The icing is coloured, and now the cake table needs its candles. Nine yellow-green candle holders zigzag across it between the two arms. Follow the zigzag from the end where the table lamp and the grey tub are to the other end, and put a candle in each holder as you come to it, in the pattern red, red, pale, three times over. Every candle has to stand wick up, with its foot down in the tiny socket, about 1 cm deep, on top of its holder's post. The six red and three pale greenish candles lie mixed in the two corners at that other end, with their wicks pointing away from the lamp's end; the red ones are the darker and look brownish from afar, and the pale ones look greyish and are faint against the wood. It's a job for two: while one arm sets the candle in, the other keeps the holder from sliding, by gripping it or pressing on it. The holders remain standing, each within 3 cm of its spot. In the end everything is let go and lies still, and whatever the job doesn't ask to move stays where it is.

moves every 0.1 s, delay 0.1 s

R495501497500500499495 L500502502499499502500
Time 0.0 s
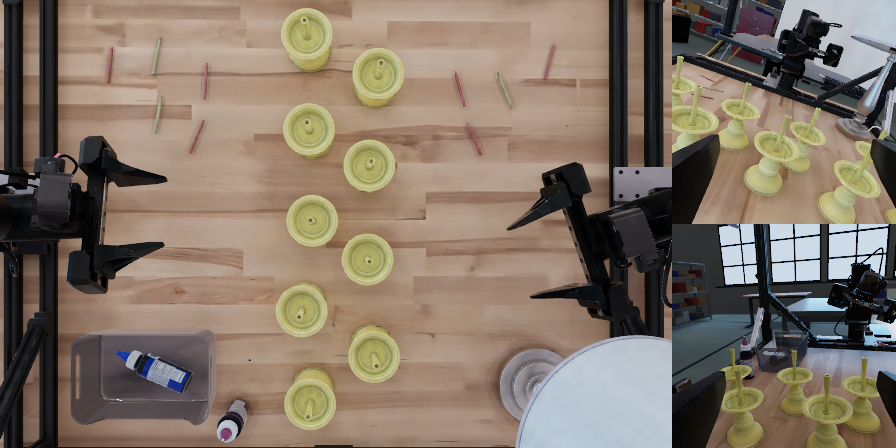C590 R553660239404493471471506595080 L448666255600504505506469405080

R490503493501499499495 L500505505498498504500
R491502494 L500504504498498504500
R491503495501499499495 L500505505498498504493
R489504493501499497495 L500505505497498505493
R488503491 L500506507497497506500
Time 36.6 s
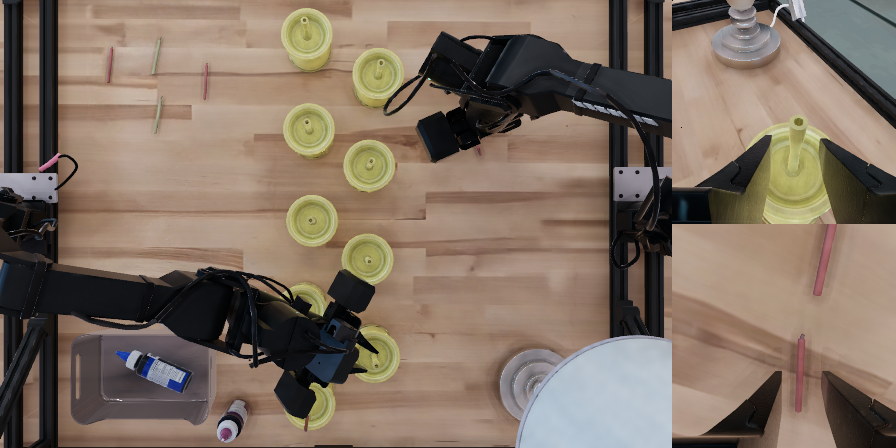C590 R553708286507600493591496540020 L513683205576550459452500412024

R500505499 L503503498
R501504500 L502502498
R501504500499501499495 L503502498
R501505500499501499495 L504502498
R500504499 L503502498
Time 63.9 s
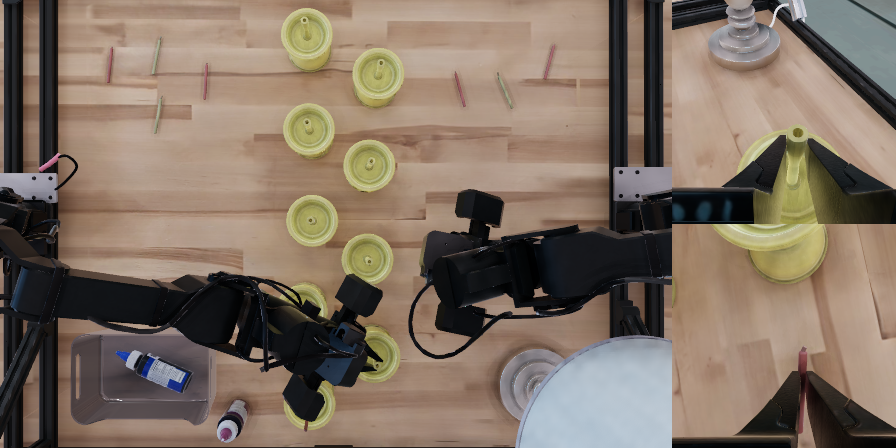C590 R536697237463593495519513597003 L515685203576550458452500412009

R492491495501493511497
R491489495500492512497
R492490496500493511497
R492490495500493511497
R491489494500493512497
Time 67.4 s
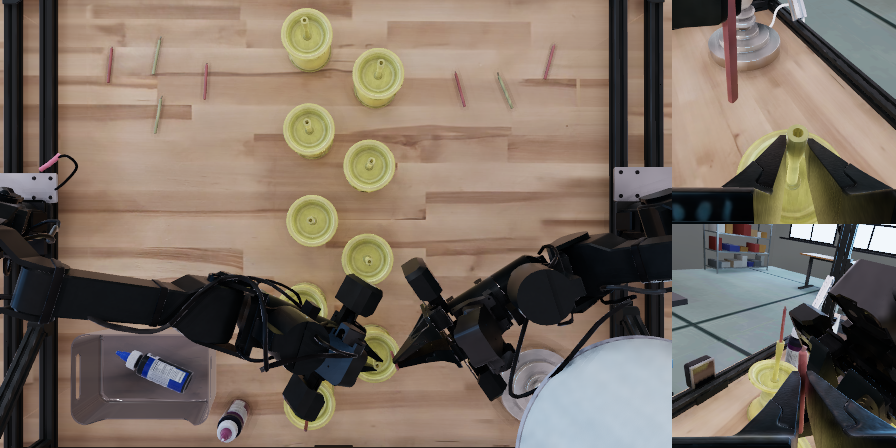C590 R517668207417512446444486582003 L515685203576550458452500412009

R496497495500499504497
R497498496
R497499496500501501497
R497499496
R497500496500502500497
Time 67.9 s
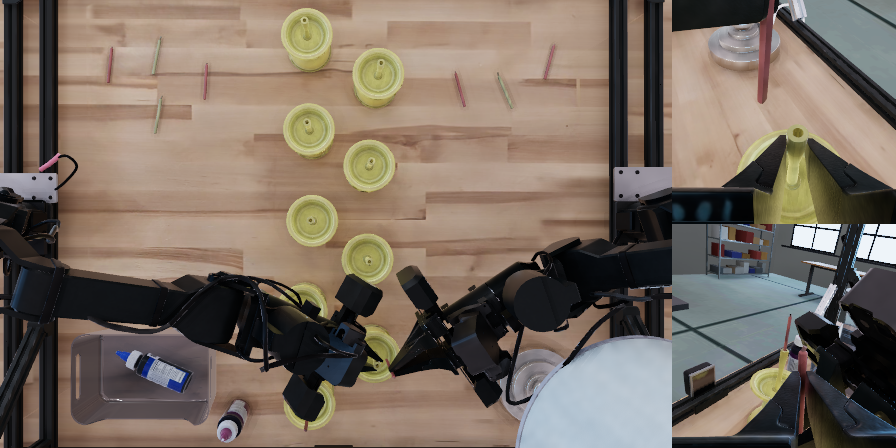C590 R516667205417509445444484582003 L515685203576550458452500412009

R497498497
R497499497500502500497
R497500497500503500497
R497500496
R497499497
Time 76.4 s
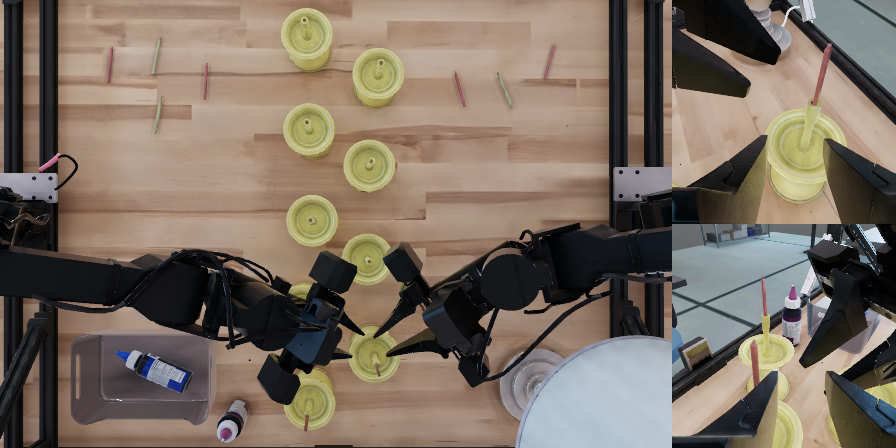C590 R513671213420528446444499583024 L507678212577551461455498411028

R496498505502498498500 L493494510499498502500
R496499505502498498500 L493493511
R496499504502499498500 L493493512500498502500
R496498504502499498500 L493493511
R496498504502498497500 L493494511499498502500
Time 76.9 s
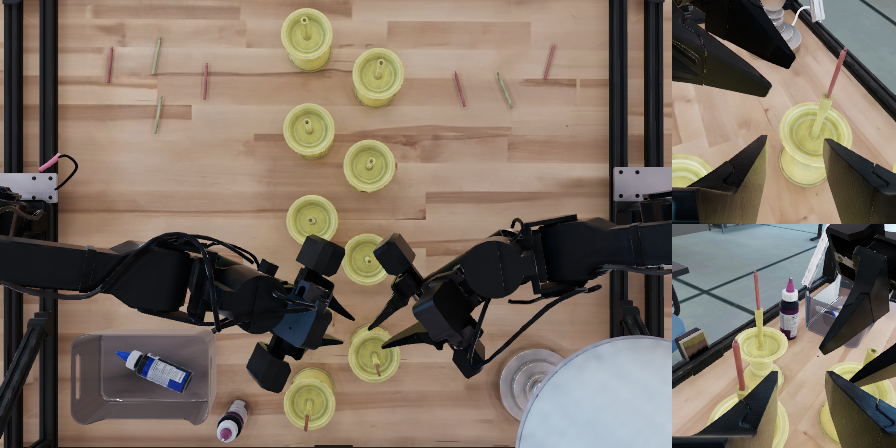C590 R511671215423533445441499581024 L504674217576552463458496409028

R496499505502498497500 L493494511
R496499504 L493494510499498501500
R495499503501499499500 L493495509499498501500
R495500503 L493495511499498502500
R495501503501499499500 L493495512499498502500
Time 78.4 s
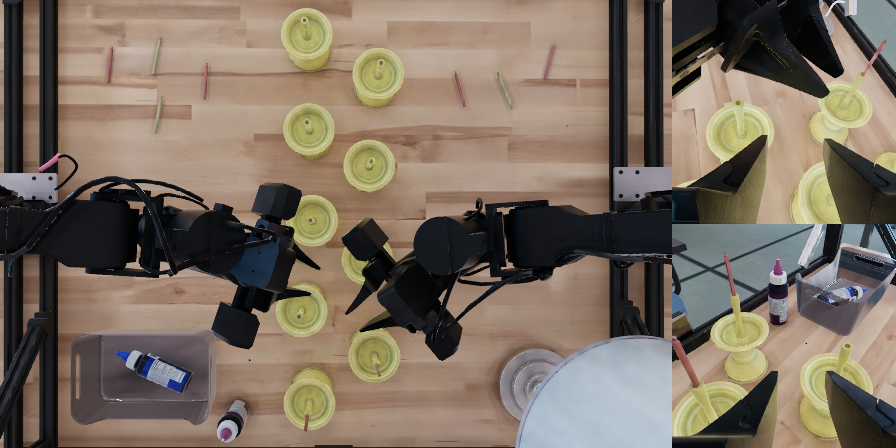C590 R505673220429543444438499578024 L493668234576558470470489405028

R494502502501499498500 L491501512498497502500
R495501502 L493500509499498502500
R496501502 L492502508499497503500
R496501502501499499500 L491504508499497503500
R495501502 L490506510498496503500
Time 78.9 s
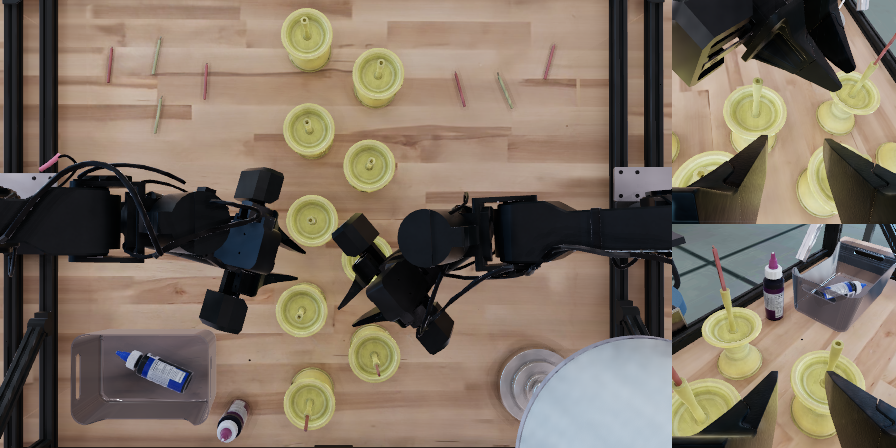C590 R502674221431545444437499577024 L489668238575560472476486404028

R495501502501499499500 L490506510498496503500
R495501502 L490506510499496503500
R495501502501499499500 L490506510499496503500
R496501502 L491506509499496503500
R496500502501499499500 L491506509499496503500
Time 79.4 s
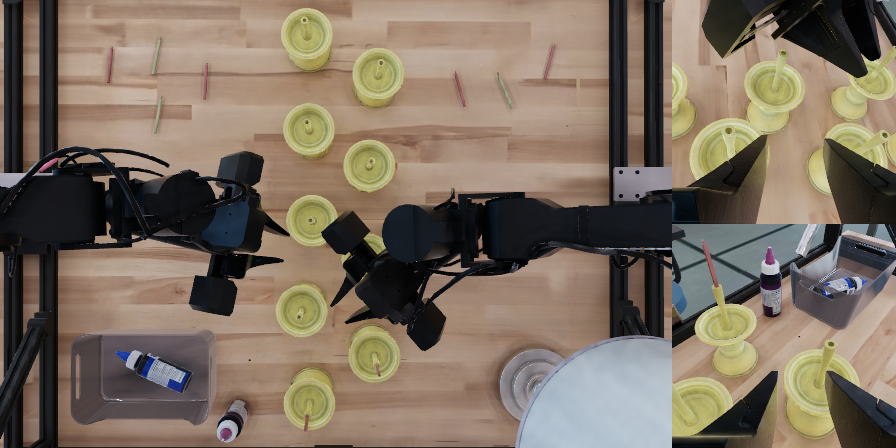C590 R500675222433547443435499576024 L484671243574563476484483403028

R497501502 L490506509498496503500
R496501502501499499500 L490506510498496503500
R496501502 L490506510498496503500
R496501502501499499500 L489506509499496503500
R496501502 L490506510499496503500
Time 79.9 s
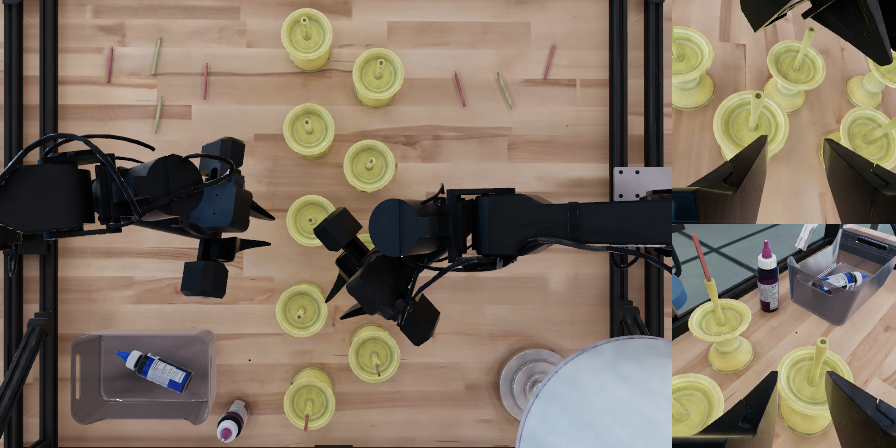C590 R498676223434549443434500575024 L479673249573566480492480402028

R497500502501500499500 L493504507499497502500
R497500501501500499505 L493504507499497502500
R497500501501499499505 L491505508498496503500
R496501501501499499500 L489506510498495504500
R496500502501499499500 L489506510498495504500
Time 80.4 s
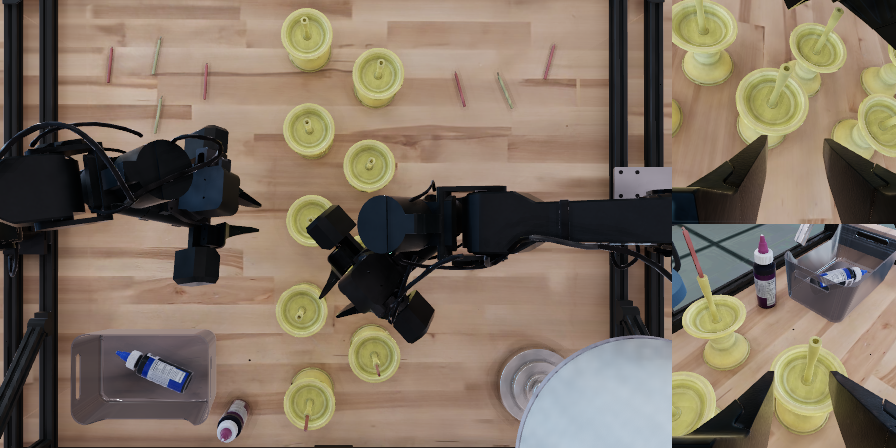C590 R497676224436552443434500575028 L475675253571569483499477403029

R497501502501499499500 L490506509498496503500
R497500501501499499500 L491506509499496503500
R497501501501499499500 L491505510499496503500
R497500502501499498500 L490506510498495503500
R497501502 L489506510498495504500
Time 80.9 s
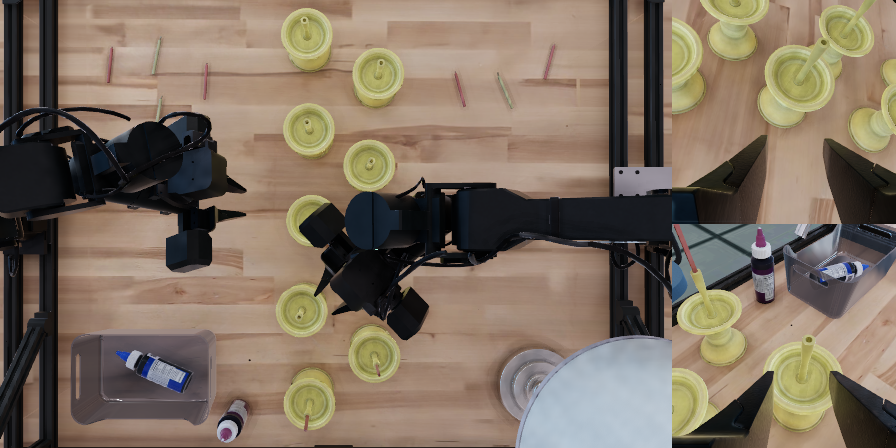C590 R495677225438554443432500574029 L470678258568572487508475404029

R497501501501499499500 L489506509498495504500
R497501501501499499500 L490505510498495503500
R498499501 L493505508499496502500
R498500501501499499500 L492505507499496503500
R498500501501499499500 L491505508498496504500
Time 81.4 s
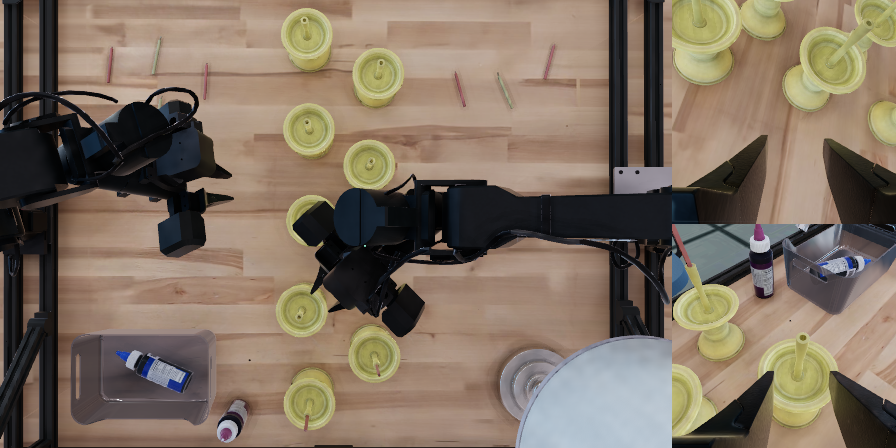C590 R494677226440557443431500573029 L465681263565575491518473405029

R498500501502499499500 L490506510498495504500
R498500501501499499500 L490506510498495504500
R498500500501499498500 L490506509498495504500
L493504506499496503500
L493504506499496502505
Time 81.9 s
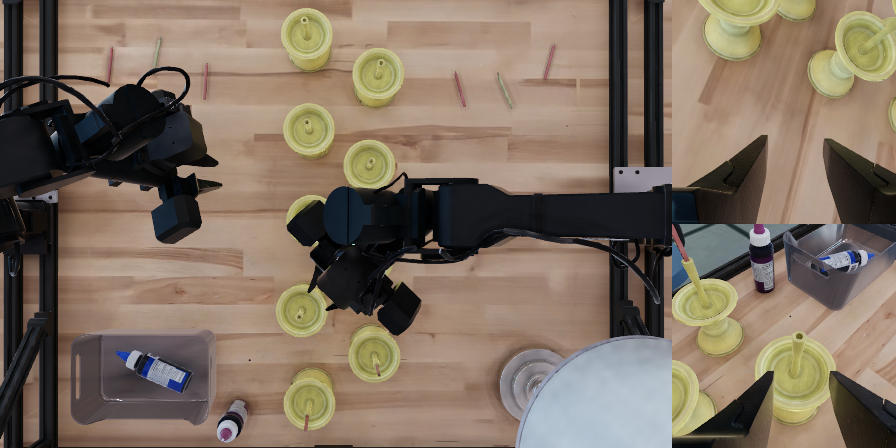C590 R493678226443560443430501571029 L460683267560579493527472408029

R499500501 L491505508498495503505
L489506510498494504500
R499500500501500499500 L490506509498495504500
R499500501 L492506508498496504500
L491505509498495504500
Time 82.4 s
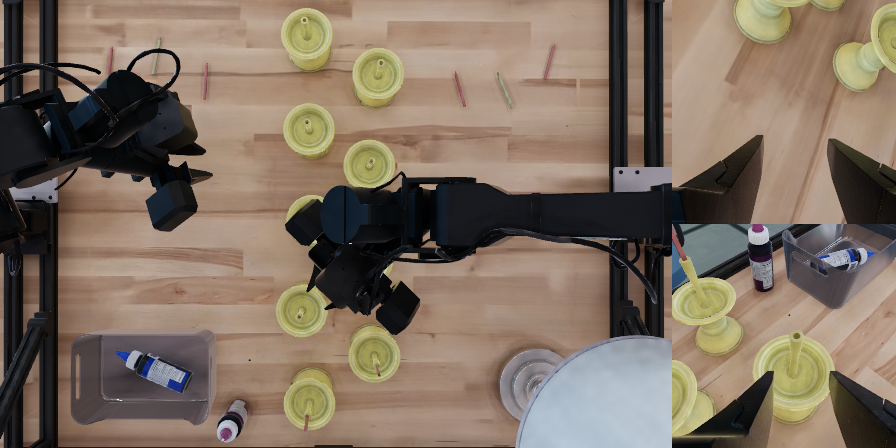C590 R493678226443560444430501571029 L456686271556582496537471412033

L490505509498494504500
L490505510498493505500
L490506510498493505500
L493504507498496503500
L493504507498496503500
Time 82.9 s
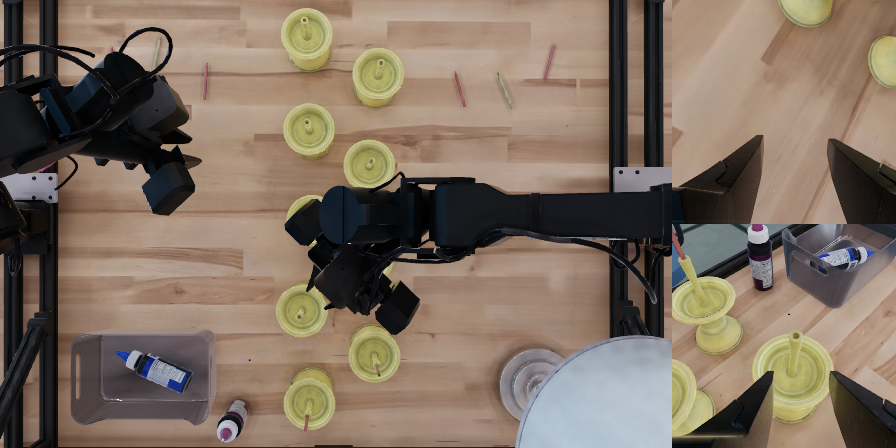C590 R493678226443561444430501571029 L451688276550586499548471417033

L492505508498494504500
L491506510498493505500
L491506509498493505500
L490505510498493505500
L490505510497492505500
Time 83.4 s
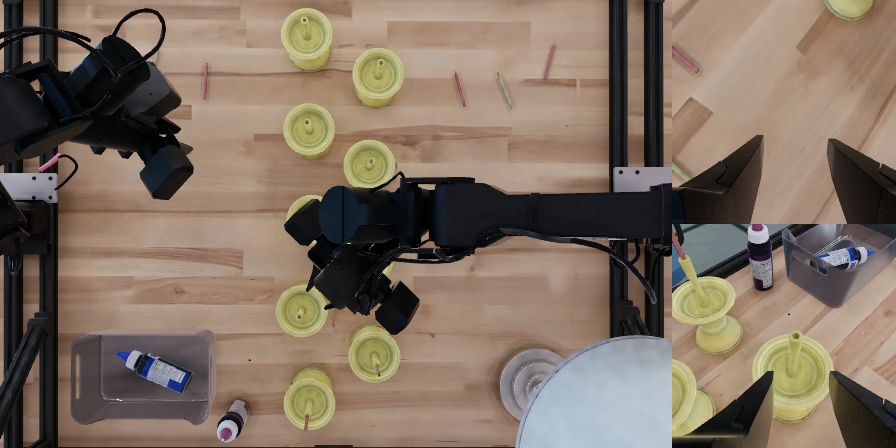C590 R493678226444561444430501571029 L446691280544590500558472423033

L490505510497492506500
L493504507498494505500
L493504507498494505500
L491505509497492505500
L490506510497491506500
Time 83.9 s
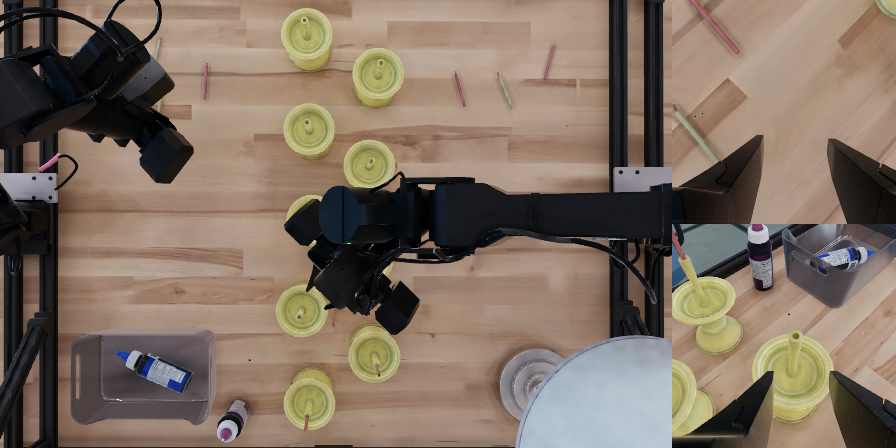C590 R493678226444561444430501571029 L442693284536593501569475432033

L490506510497491507500
L491505509497491507500
L492504508497491506500
L492504508497491506500
L493504507497491506500
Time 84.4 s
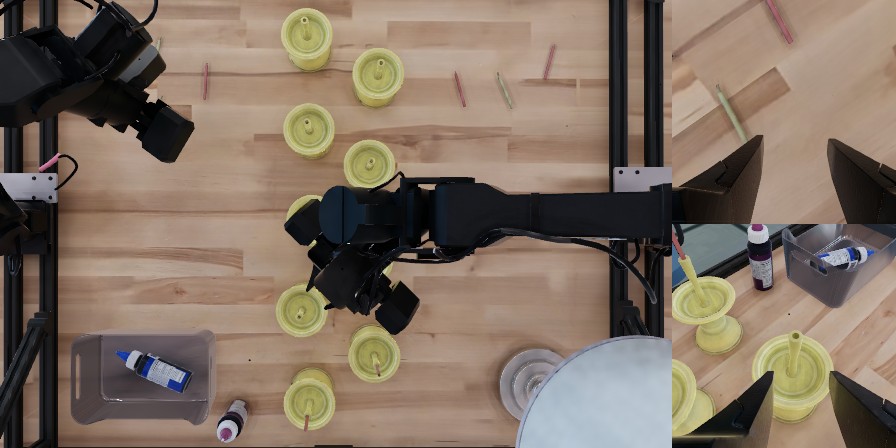C590 R493678226444561444430501571029 L437696289525597501581480445033

L493504506497492506500
L495503504498495504500
L496502504498494504500
L496502504498493505500
L496502504497492505500
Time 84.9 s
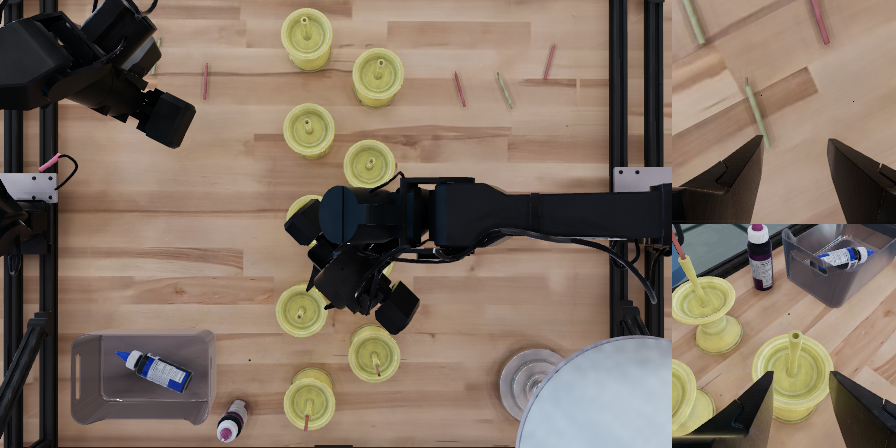C590 R493678226444561444430501571029 L434698291516599499589485456033

L497502503498494504500
L497502503498494504500
L497502503498494504500
L496502503498494504500
L496502504498494504500
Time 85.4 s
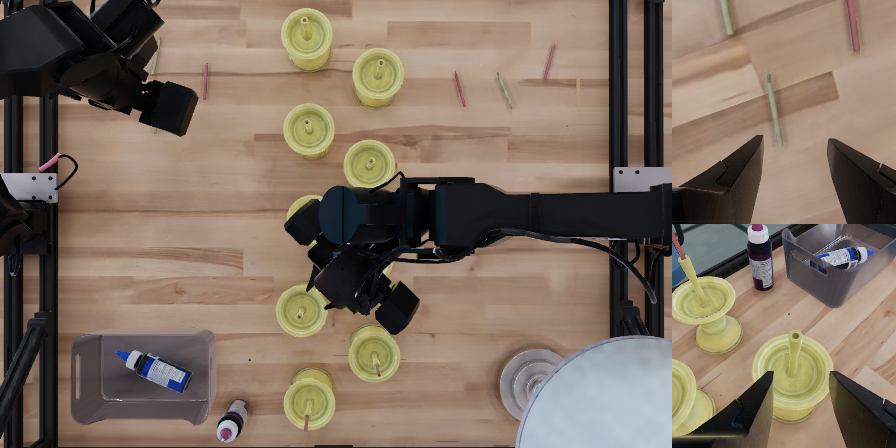C590 R493678226444561444430501571029 L432699293509600497594490467033

L497501503498495504500
L498501503498495504500
L498502503499495504500
L497502503499495504500
L496502503498494504500
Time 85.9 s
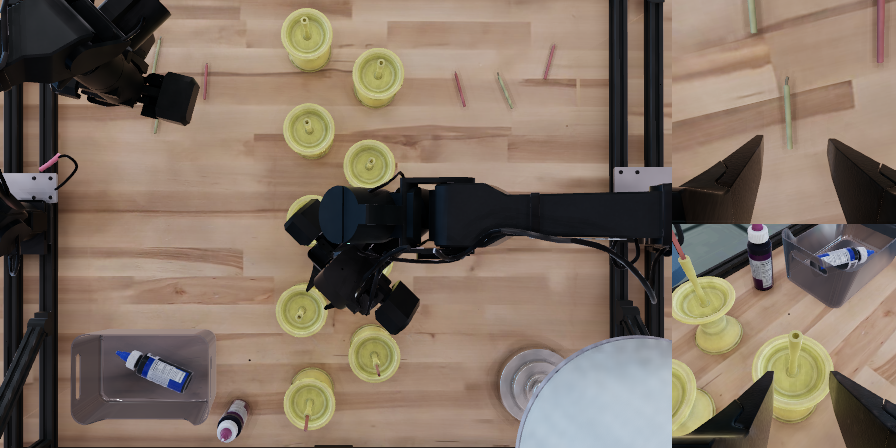C590 R493678226444561444430501571029 L430699294502600494597496476033

L498501502498496502500
L499501502499497502500
L498501502499496503500
L499500501499497502500
L500500501
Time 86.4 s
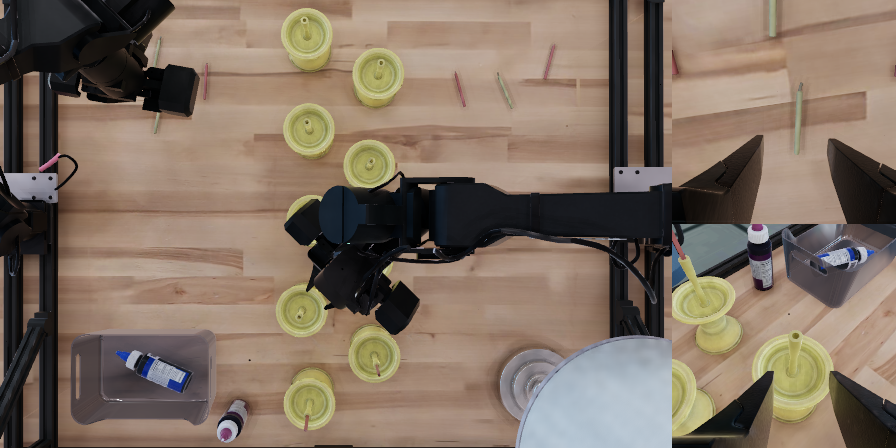C590 R493678226444561444430501571029 L429700295498600492599501483033

hold
hold
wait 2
R498501498 L500503500
R497504496 L501505499
R495505494 L502509498500501500493
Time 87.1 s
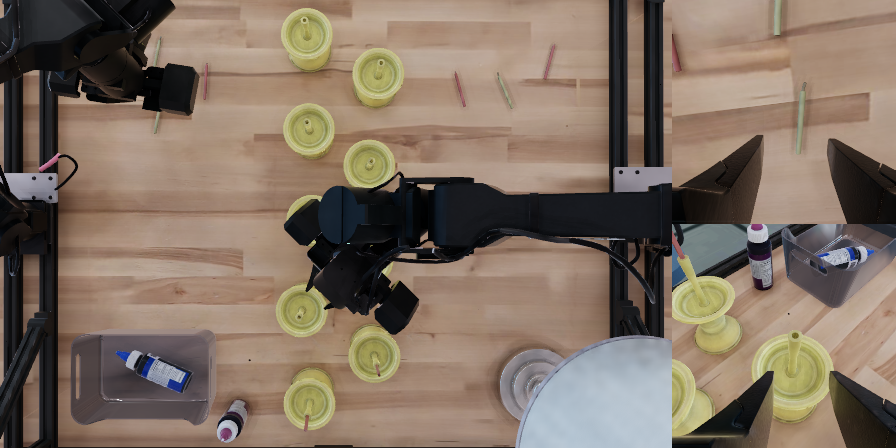C590 R493678226444561444430500571029 L429701296498600492599501484033

R494506493 L501510499500501500493
R494505494 L501510500500501500495
R494505495500500500494 L501509499500500500493
R494504495500500500494 L501508498500500501494
R495504496 L501507499
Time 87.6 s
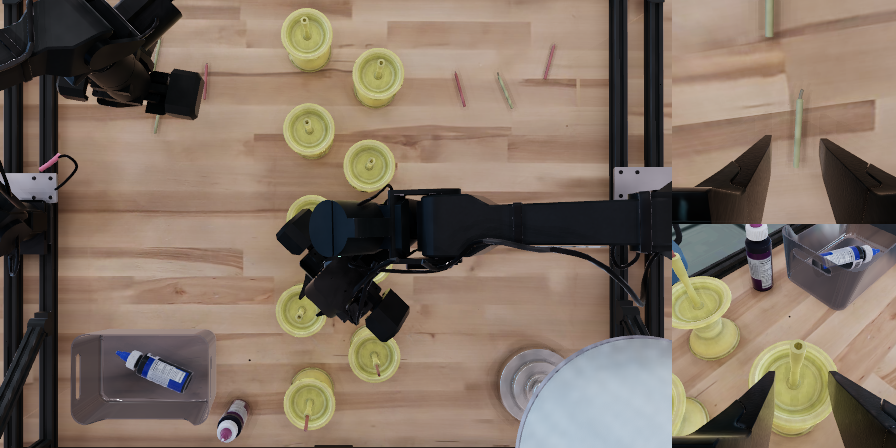C590 R490681223444561444430500571026 L430705295498600492599501483023

R496504496 L501506500
R497503496 L500506499499501500500
R497503496 L500506499
R497502497 L501505499
R497502497 L501505500
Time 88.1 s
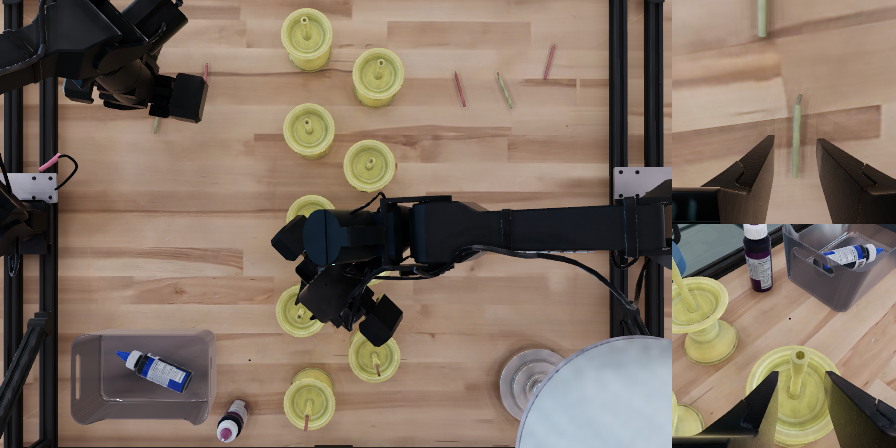C590 R488683222444561444430500571023 L430708295497600492598501482021

R497501498 L500504499
R497502498 L500504499
R497502498 L500504500
R497503497 L500505499
R498502497 L500504499
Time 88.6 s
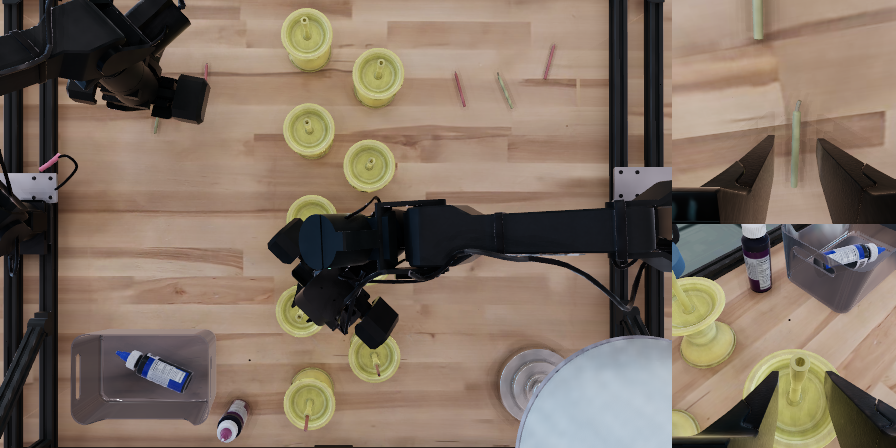C590 R487684220444561444430500571023 L430710295497600492598501482021

R497502497 L499504499500500500495
R497501497 L499504500500500500495
R497502497 L500504500
R498501498 L500503500
R498501499 L500503499
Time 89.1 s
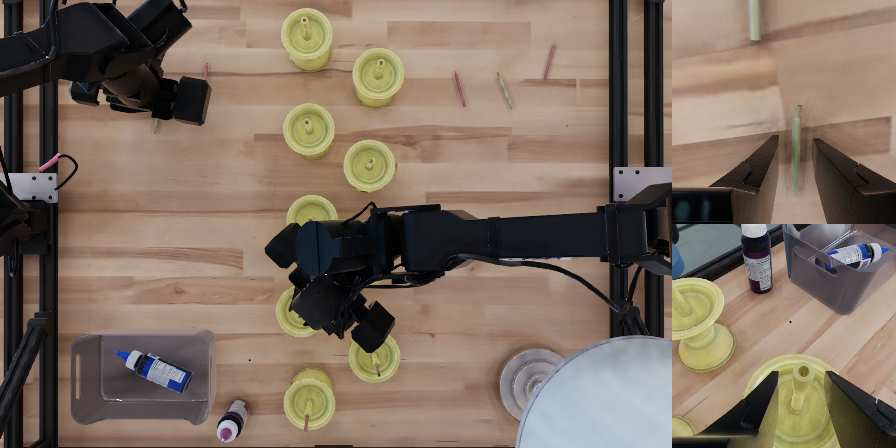C590 R486686219444561444430500571023 L430712295497600492598501482017

R499500499500500501491 L500502499500500500495
R500501500500500500491 L499501500500500500495
R500501499500500500486 L499501500500500500486
R499499499500500500490 L499502499500500501488
R499500500500500500495 L499501499
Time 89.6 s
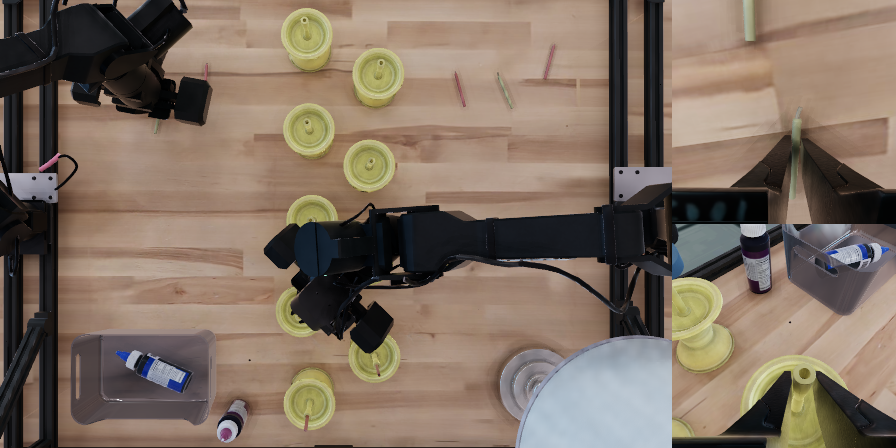C590 R486686219444561444430500571010 L431712295498600492598500482003

hold
hold
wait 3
L500494497500501499499
L500487494
L504478485504503496499
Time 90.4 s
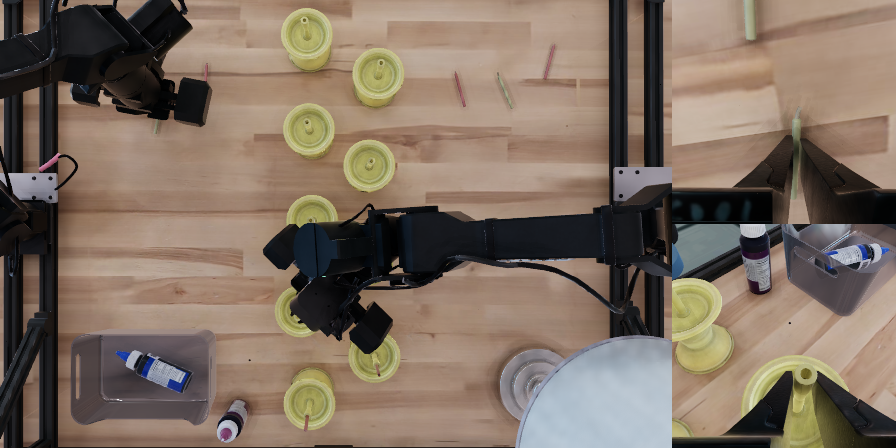C590 R486686219444561444430500571010 L431711294498600492598501481003

L507473475507506494498
L508476470508507493499
L508481469509507493498
L507484470508507493498
L507484470508507492498
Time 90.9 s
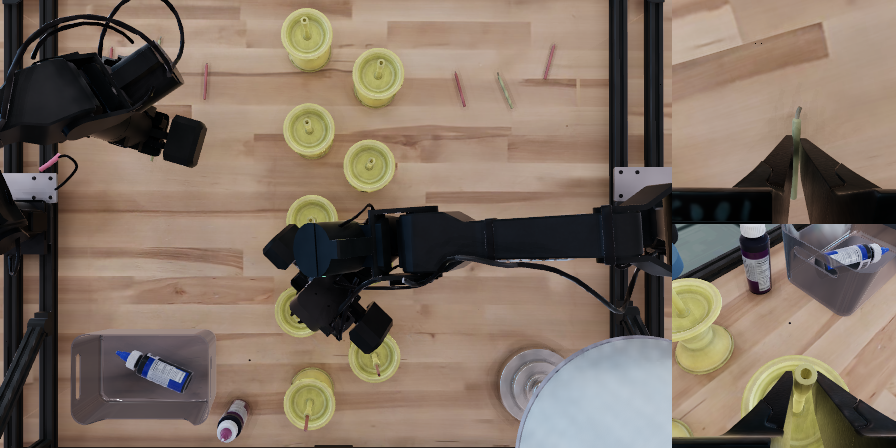C590 R486686219444561444430500571010 L434700281507600504595494470003

L508484470508507491498
L507485473508507492498
L508485472508507492498
L508484470509508492498
L507486474508507493498
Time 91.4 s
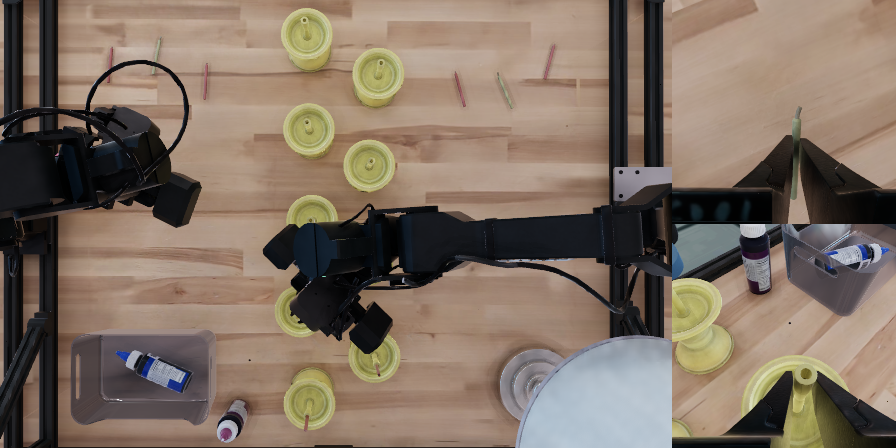C590 R486686219444561444430500571010 L438692267522596516589487457003

L510486475508507492498
L513485473510508491498
L512487479508507493498
L515488481508506492498
L521487478509508491498
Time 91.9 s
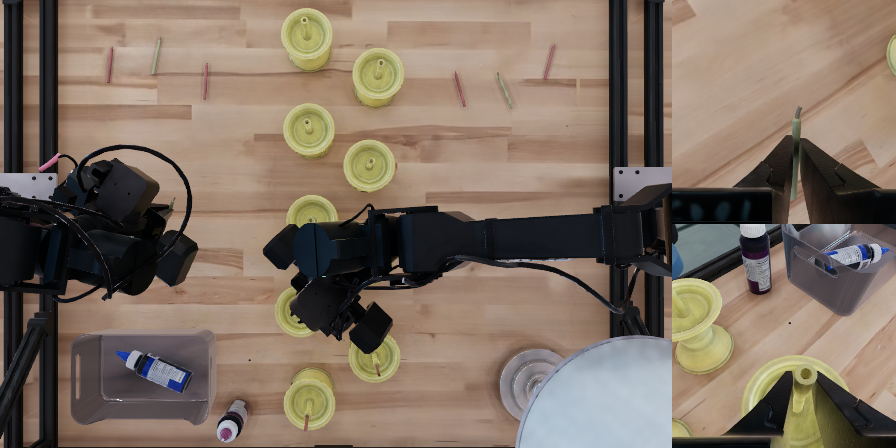C590 R486686219444561444430500571010 L444686255536589527581484444003

L517489482507507493498
L518489484508507492498
L522488480510509491498
L517491484507507493498
L516491485507507493498
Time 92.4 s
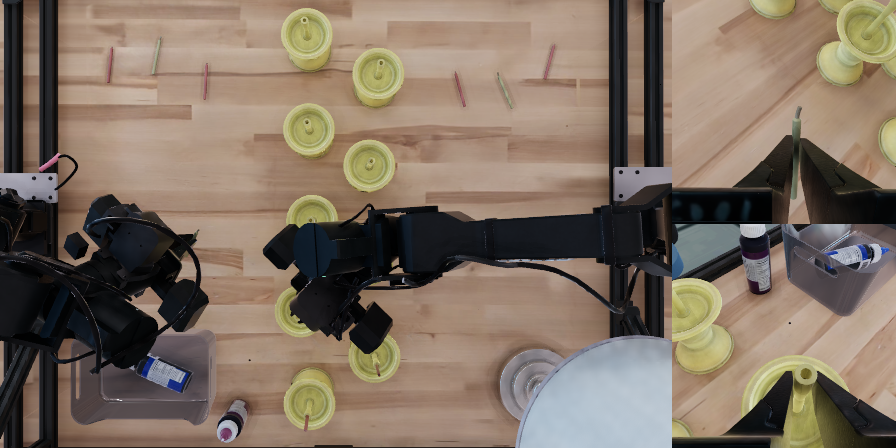C590 R486686219444561444430500571010 L454680245552578533570483430003

L520489481510509491498
L524486477512511488498
L523486478512511488498
L522487479512511488498
L521489480513511489498
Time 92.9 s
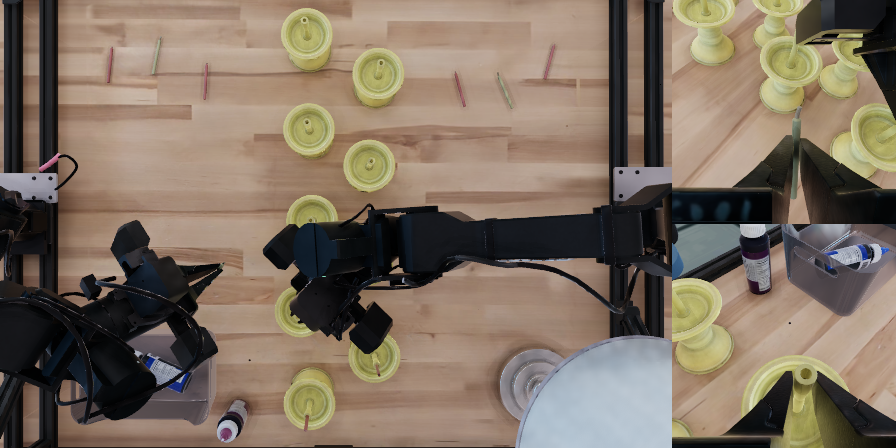C590 R486686219444561444430500571010 L464675236570562535554486417003

L520489481512511489498
L518490482512511489498
L517490483512511489499
L517490484512510488499
L515490485512510488498
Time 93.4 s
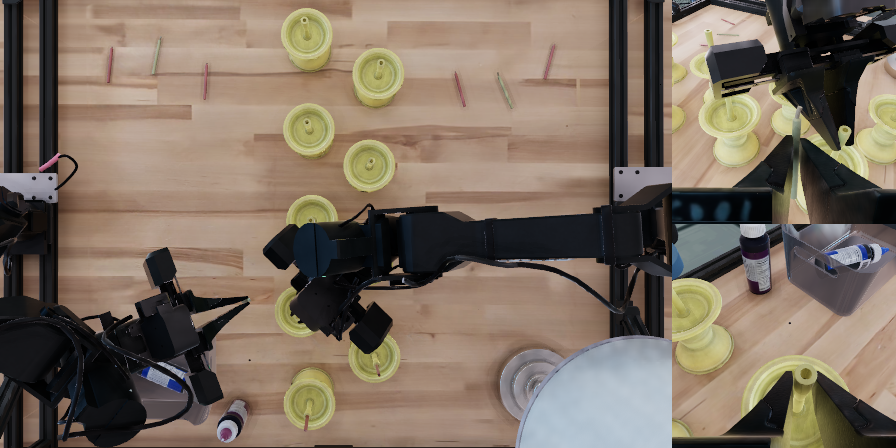C590 R486686219444561444430500571010 L474670226586540531535497406003

L514491485512511489499
L513492486513511489498
L512492487513511489498
L511494490511510490498
L511496492509509492498
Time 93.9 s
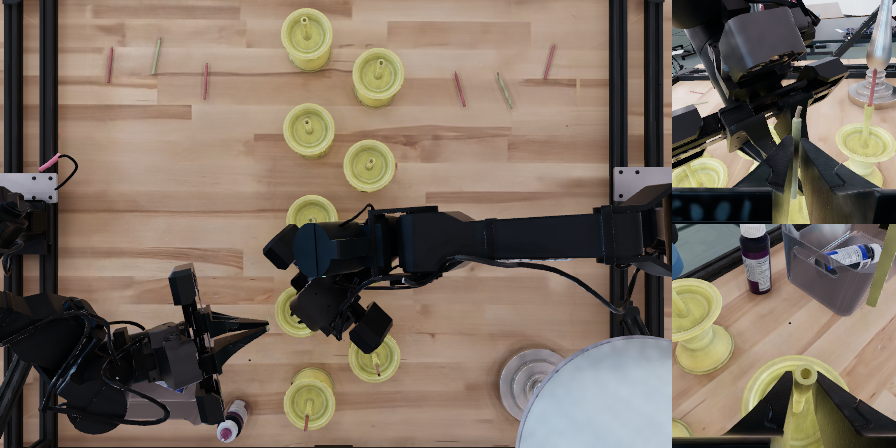C590 R486686219444561444430500571010 L480666219597517520518513402003

L511499494506506495498
L509501497503503497498
L506501500
L505501500
L505501500
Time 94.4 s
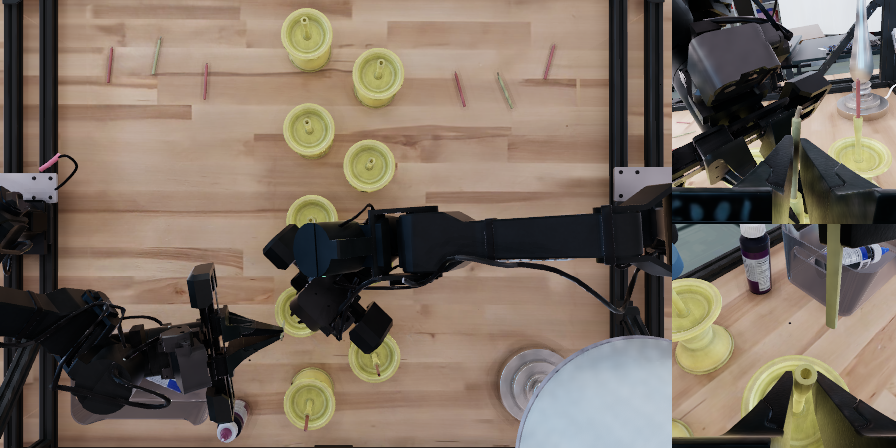C590 R486686219444561444430500571010 L485667218599510513511519402003

L505501500
L503501500
L503500500
L505500500
L504500500
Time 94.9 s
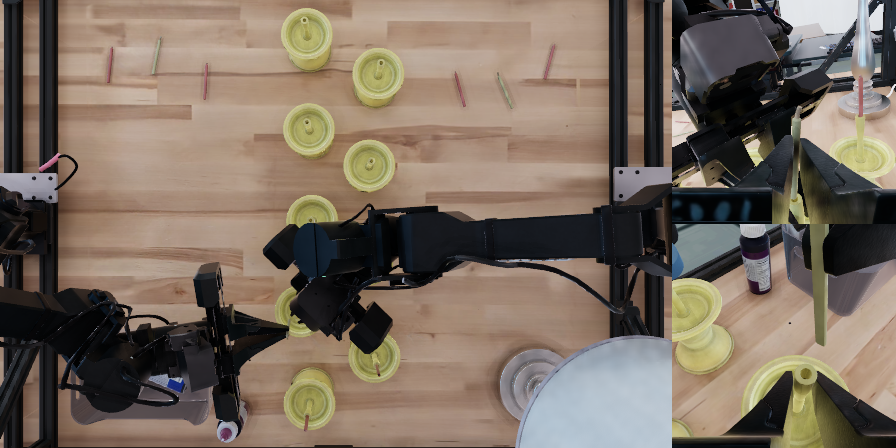C590 R486686219444561444430500571010 L486668218599510514512519402003

L503500500
L502500500
hold
hold
L501498499
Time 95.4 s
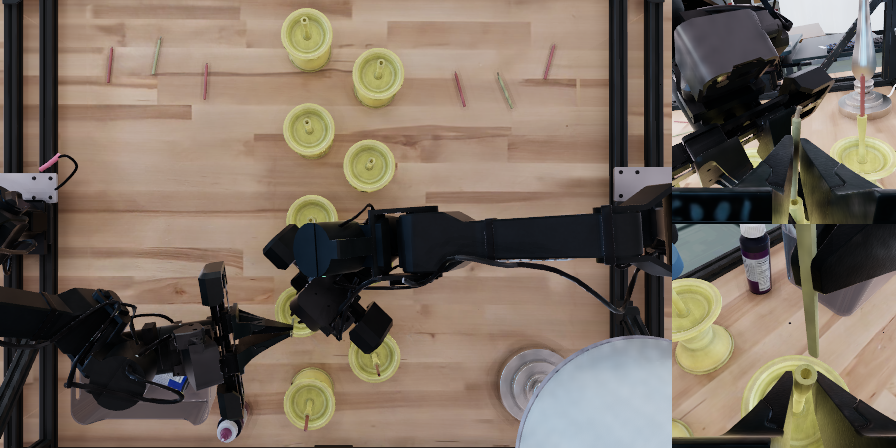C590 R486686219444561444430500571010 L487668218599510514512519402003

L501498499
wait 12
L501503502
L503503504
L503505503
L503504502
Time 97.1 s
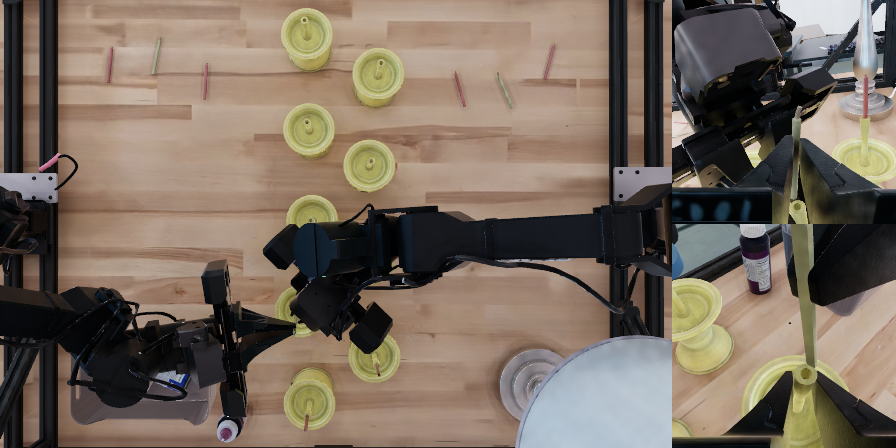C590 R486686219444561444430500571010 L488669219599509514512519402003

L501503501
L500503500
L499503500
L499503500
L498503500
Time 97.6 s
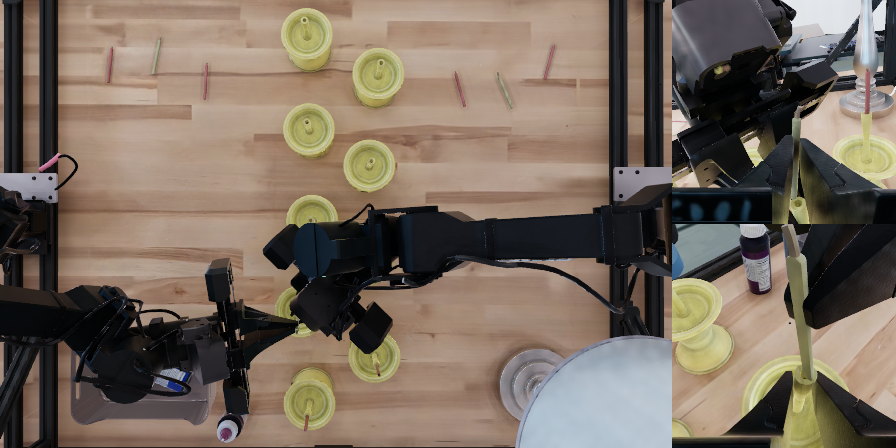C590 R486686219444561444430500571010 L489670219599509513511519402003

L498503500
L499503500
L499503499
L499503498
L499503498
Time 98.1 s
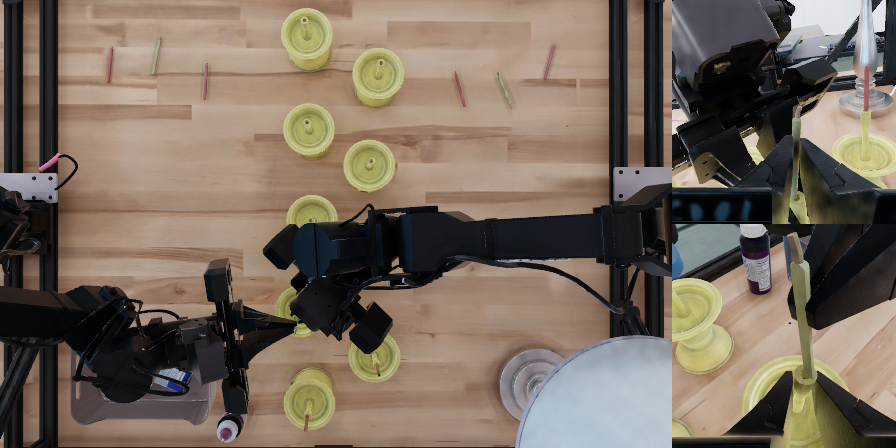C590 R486686219444561444430500571010 L488671219599509513512518402003

L500503499
L500504498
L500503499499500500498
L500503500497500500498
L500504502493500500498
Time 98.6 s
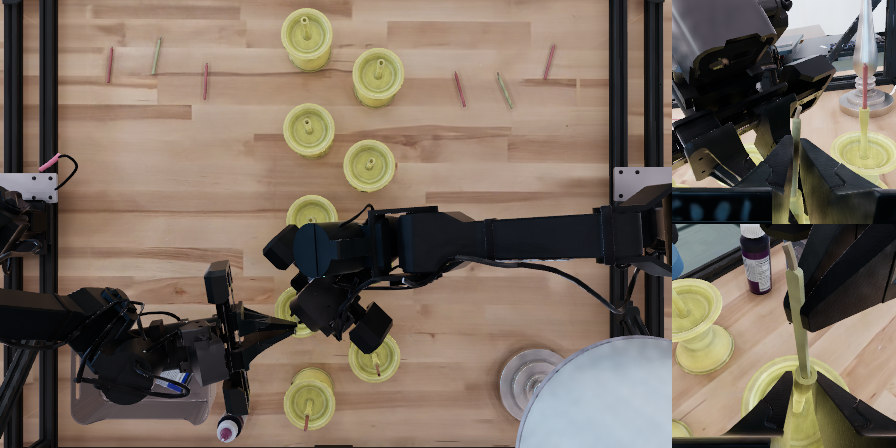C590 R486686219444561444430500571010 L488672218599509514512518402003

L501504504491500499498
L500504503494500499498
L500504501495501500498
L500504502494500500498
L500503503496500500498
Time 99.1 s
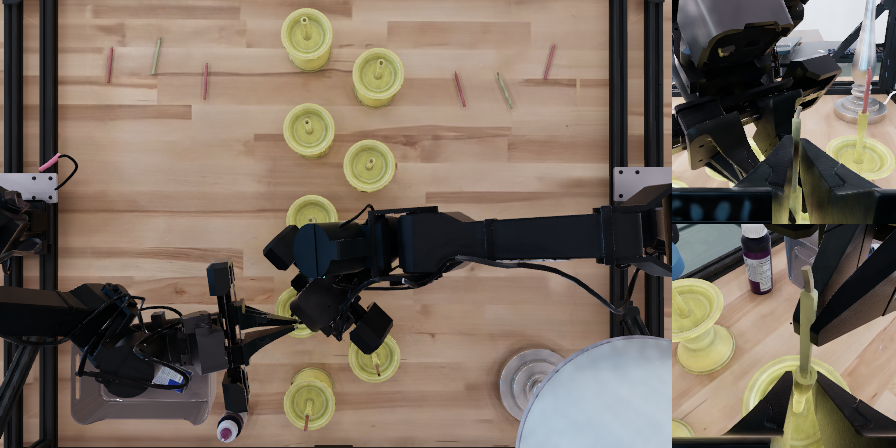C590 R486686219444561444429500571010 L488673219599509513512506401003

R500500500500500500504 L500504502498500500498
R500499500500500500490 L500504501498500500498
L500503501
R500500500500500500504 L500502501
L500503501
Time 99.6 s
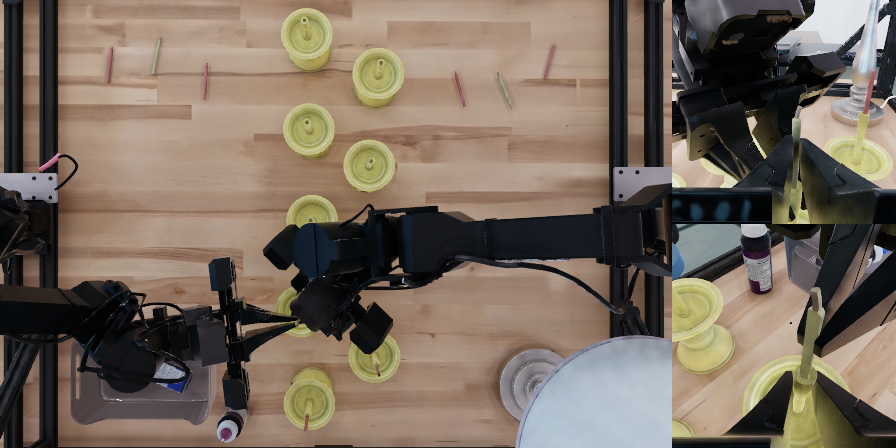C590 R486686219444561444430500571010 L489673220599508512512502401003

L499502501
R500500500500500500490
L499502501
R500500500500500500504
hold
